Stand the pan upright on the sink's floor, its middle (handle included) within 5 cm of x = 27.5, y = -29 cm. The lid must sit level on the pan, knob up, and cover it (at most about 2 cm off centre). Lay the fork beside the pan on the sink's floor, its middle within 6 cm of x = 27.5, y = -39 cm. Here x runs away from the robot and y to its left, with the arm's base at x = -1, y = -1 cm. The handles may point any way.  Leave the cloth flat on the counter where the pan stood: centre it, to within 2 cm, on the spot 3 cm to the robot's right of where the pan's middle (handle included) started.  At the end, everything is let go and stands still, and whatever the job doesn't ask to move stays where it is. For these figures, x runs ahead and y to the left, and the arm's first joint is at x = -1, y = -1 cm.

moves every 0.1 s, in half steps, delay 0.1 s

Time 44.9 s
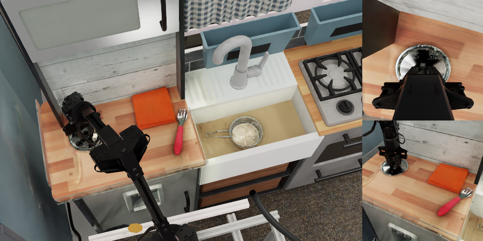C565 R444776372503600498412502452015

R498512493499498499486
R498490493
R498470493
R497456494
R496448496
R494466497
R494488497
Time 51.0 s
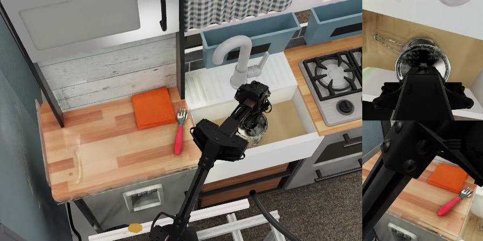C565 R553783384504600498412503453015

R494540497
R494534497
R496528499
R496522499
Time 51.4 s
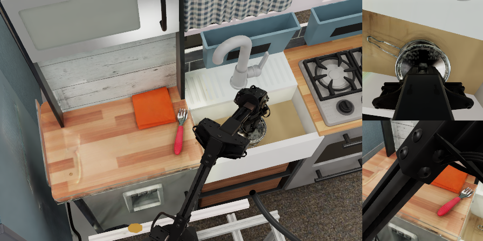C565 R553788384504600498412502453015

R494520497
R496522499
R496524499
R494524497
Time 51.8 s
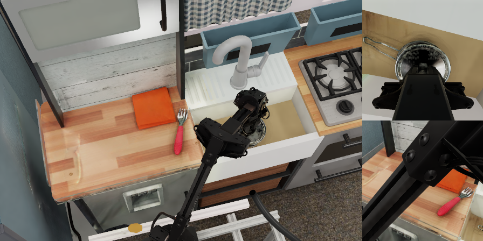C565 R553791383504600497412502453015

R494516500499498501515
R494510500500498500515
R494508500500498500512
R496506499
